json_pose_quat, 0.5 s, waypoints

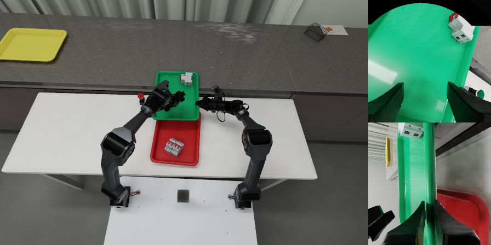R 470 -84 119, 38 81 -44, 0 -48 -88, 11. L 440 42 176, 52 -19 -83, 38 -82 43, 63. Camera -140 9 1001, 48 -1 -87, 1 -100 2
{"right": {"position": [0.470, -0.084, 0.119], "rotation": [0.502, -0.842, 0.101, -0.167], "gripper": 0.011}, "left": {"position": [0.440, 0.042, 0.176], "rotation": [0.167, 0.925, 0.246, 0.238], "gripper": 0.063}}

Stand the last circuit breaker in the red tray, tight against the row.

{"right": {"position": [0.471, -0.086, 0.118], "rotation": [0.502, -0.843, 0.103, -0.168], "gripper": 0.000}, "left": {"position": [0.517, 0.013, 0.177], "rotation": [0.054, 0.903, 0.044, 0.425], "gripper": 0.064}}
